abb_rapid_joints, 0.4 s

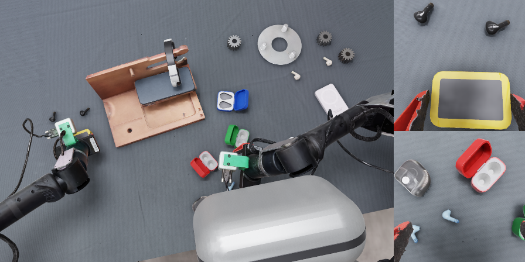R joints 17 147 -36 -39 -76 40, 265 -36 102, 10 44 -89, 95 -32 -6, 98. L joints -10 120 -61 67 67 -86, 453 364 31, 58 10 -81, 15 -99 -1, 70. Camera 165 84 1024, 24 -5 -97, -21 -98 0
T_ROB_R: MoveAbsJ [16.6,146.5,-36.5,-39.0,-75.8,39.6], vmax, fine, tool0;
T_ROB_R: g_MoveTo 97.9;
T_ROB_L: MoveAbsJ [-9.5,119.8,-60.7,67.3,66.7,-85.8], vmax, fine, tool0;
T_ROB_L: g_MoveTo 69.6;

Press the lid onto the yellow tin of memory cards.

T_ROB_R: g_MoveTo 98.6;
T_ROB_L: MoveAbsJ [-9.1,120.1,-61.0,67.7,66.5,-85.9], vmax, fine, tool0;
T_ROB_L: g_MoveTo 28.7;
